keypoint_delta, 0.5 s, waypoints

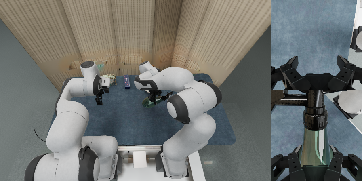R 158 972 557, 35 85 -39, -60 -11 -79, 55. L -248 853 508, 2 100 -2, 4 -2 -100, 85. Camera 1153, -1 83 56, 100 1 0

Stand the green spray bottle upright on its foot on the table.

R455513531529435425571449491
